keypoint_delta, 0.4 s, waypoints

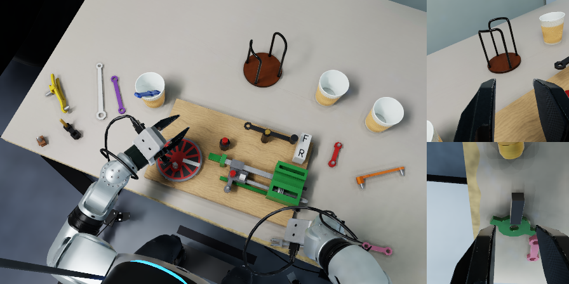R 260 894 65, 31 94 -11, 30 1 95, 29. L -70 786 313, 74 9 66, 63 25 -74, 29. Camera 944, 0 94 33, 100 0 0

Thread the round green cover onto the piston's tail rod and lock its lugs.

R514537497503500508500498499 L500500500503501497497498504
